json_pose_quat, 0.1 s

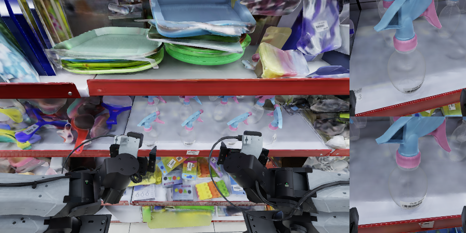R 215 -212 96, 94 -11 -34, -11 -99 2, 97. L 218 122 99, 92 -22 -33, -24 -97 -2, 98. Camera -78 11 546, 70 -1 -71, -2 -100 0
{"right": {"position": [0.215, -0.212, 0.096], "rotation": [0.038, 0.816, -0.040, 0.575], "gripper": 0.097}, "left": {"position": [0.218, 0.122, 0.099], "rotation": [0.061, 0.809, -0.103, 0.575], "gripper": 0.098}}

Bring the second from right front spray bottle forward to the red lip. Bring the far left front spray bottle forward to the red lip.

{"done": true}
